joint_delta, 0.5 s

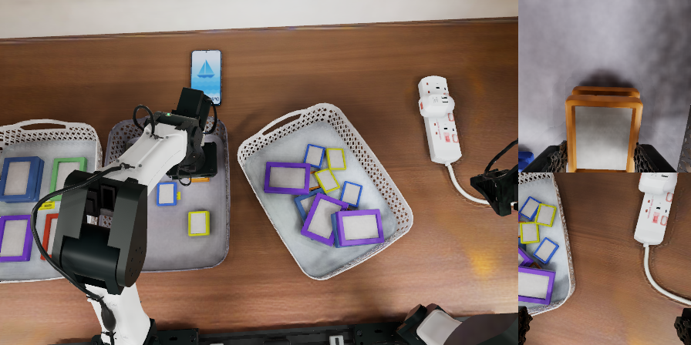R joints -48 77 80 -79 -33 -55, 241 -373 261, 53 23 -82, 25 -96 -11, 88. L joints -16 114 73 -43 -1 -15, 365 153 31, 12 -2 -99, 0 -100 2, 38. Camera 16 28 905, 36 -1 -93, -4 -100 -1

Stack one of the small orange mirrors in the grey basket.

L500502506499499500495
